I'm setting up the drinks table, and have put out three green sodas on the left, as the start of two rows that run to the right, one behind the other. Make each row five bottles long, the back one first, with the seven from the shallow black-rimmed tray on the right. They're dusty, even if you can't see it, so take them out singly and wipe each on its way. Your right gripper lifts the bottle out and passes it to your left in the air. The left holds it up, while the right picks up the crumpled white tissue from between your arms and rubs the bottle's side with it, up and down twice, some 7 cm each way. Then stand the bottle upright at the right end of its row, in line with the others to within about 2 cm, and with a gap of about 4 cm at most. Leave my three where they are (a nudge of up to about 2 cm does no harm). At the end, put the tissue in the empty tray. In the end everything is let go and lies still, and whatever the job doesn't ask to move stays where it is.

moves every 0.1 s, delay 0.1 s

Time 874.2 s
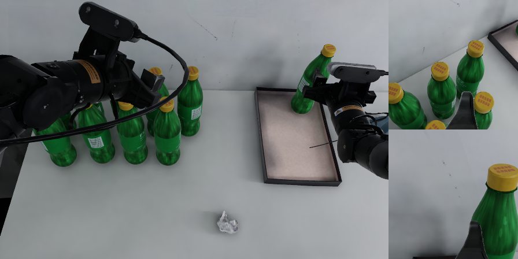C556 R582629379507523597600501492053 L486597344544559567584500446053

R502499502 L497552493484500510500
R501499502 L497547494486500509500
L498537495489500506500
L499521496494500503500
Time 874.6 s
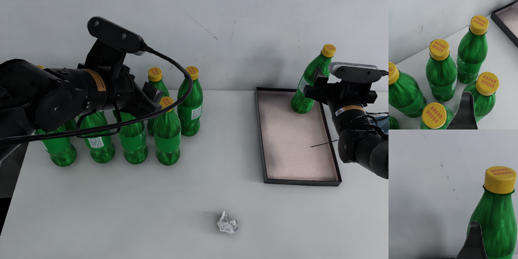C556 R583629380507521597600501492053 L485606343540568561584500446053

L500507498
hold
hold
hold
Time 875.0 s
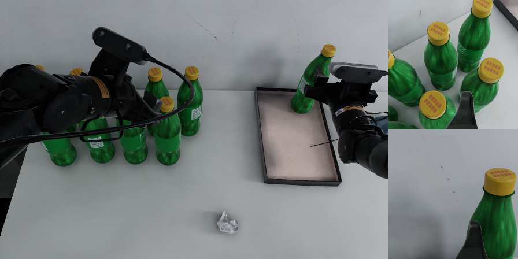C556 R583628380507520598600501493053 L485609342538571559584500446053

hold
R501506513
R502511526
R502512534
R502511537
